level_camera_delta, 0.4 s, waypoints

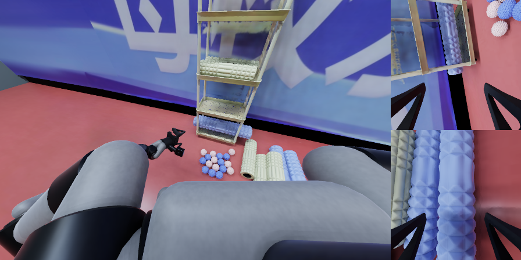R 632 643 139, -17 77 62, 87 41 -26, 89. L -81 510 427, 65 39 65, -27 92 -27, 90. Base. Camera 749, 0 72 70, 100 0 0

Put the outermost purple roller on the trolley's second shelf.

R485563533498500503501 L500500500500500500501 B500500500
